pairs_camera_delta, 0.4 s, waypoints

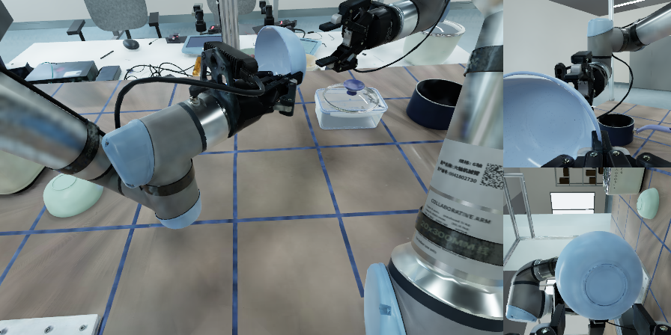R 140 -240 519, -88 40 -27, 8 67 74, 66. L 77 -158 464, 75 -47 46, 66 54 -52, 3. Camera 535, -3 -68 -73

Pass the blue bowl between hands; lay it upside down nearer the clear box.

R: grip=+1 | L: position x=+16 y=-8 z=-8 rotation rx=+2.0 ry=+2.9 rz=-2.7 grip=-3
